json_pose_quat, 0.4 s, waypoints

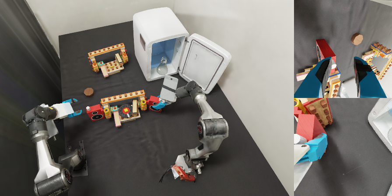R 329 -130 78, 23 57 -79, 95 -32 4, 35. L 261 311 190, 55 -10 -83, 79 38 48, 45. Camera -191 -45 1030, 51 -3 -86, -3 -100 1
{"right": {"position": [0.329, -0.130, 0.078], "rotation": [0.171, -0.765, -0.557, -0.276], "gripper": 0.035}, "left": {"position": [0.261, 0.311, 0.190], "rotation": [0.264, 0.544, 0.787, 0.122], "gripper": 0.045}}

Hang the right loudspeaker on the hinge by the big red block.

{"right": {"position": [0.339, -0.127, 0.074], "rotation": [0.186, -0.725, -0.606, -0.268], "gripper": 0.000}, "left": {"gripper": 0.046}}
